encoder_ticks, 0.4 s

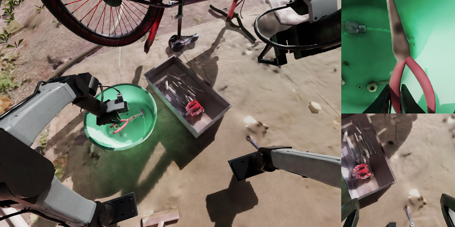R joints -12 76 99 -85 -6 -11, 271 -351 420, 48 1 -88, 1 -100 0, 98. L joints -10 119 92 -72 16 78, 346 205 165, -19 -24 -95, -98 -4 20, 15. Camera 84 -10 687, 38 -4 -92, -29 -95 -7
1906,2917,3176,1084,1975,1918,98,1936,3407,3099,1232,2225,2931,15

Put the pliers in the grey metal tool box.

1906,2917,3176,1084,1975,1918,98,1859,3384,3218,1211,2269,2749,0
